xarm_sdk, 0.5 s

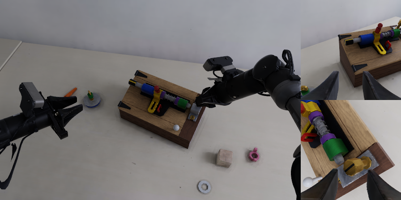R 435 -138 154, 20 51 -84, 61 -73 -30, 34. L 334 216 175, 74 -62 -24, -64 -77 -1, 29. Camera 9 -63 697, 59 12 -80, 20 -98 0
right.set_servo_cartesian([435.2, -137.9, 154.0, -160.3, -27.1, 30.8])
right.set_gripper_position(286)
left.set_servo_cartesian([334.3, 216.5, 174.7, -178.3, -76.1, -41.7])
left.set_gripper_position(249)

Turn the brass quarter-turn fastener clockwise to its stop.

right.set_servo_cartesian([434.9, -134.2, 165.6, -185.0, -32.5, 61.3])
right.set_gripper_position(290)
left.set_servo_cartesian([334.3, 216.3, 174.6, -178.4, -76.1, -41.7])
